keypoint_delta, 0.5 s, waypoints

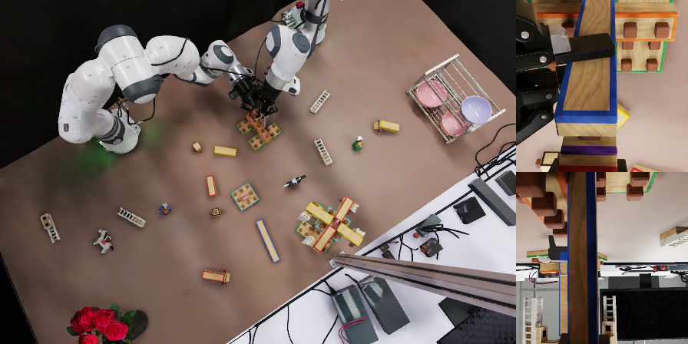R 17 1182 528, 58 27 -77, 80 0 60, 17. L -10 1111 505, -41 87 -29, 59 1 -81, 31. Camera 1329, 0 97 23, 100 0 0

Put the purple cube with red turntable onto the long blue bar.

R500501498512498509486499489 L496502496480498523516498473
